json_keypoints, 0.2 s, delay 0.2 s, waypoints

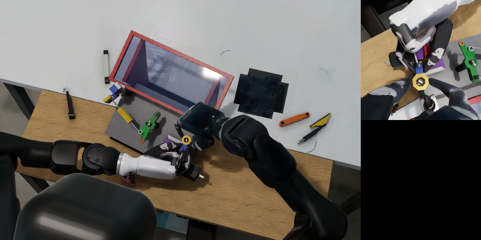R 422 -17 194, -12 20 -97, 42 90 13, 21, tips 1 90 168, 1 135 181, -12 97 120, -32 101 120, -51 103 119. L 422 -15 138, 92 -37 -9, -38 -92 -8, 12, tips -13 112 155, -13 153 160, 5 116 106, 20 117 104, 41 119 105. Camera -16 -147 1315, 39 13 -91, 31 -95 0
{"right": {"points": [436.3, -41.3, 310.3, 412.8, -35.8, 191.0, 430.3, 1.3, 196.4], "thumb": [1.4, 90.3, 167.8], "index": [1.2, 134.6, 180.6], "middle": [-12.0, 96.7, 120.1], "ring": [-32.1, 100.7, 119.6], "little": [-50.7, 103.5, 118.7]}, "left": {"points": [311.5, 30.1, 148.4, 416.2, -29.5, 136.5, 428.4, 0.0, 139.1], "thumb": [-13.0, 112.1, 154.7], "index": [-13.0, 152.5, 159.7], "middle": [4.7, 115.9, 106.3], "ring": [20.1, 116.5, 103.6], "little": [41.1, 119.4, 104.5]}}

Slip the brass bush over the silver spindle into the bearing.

{"right": {"points": [433.4, -40.2, 316.0, 414.8, -26.3, 197.8, 423.1, -8.3, 200.4], "thumb": [1.4, 90.2, 167.8]}, "left": {"points": [311.0, 30.3, 147.1, 418.3, -22.9, 134.5, 425.8, -4.4, 136.2], "thumb": [-13.0, 111.9, 154.7], "index": [-13.1, 152.6, 159.7]}}
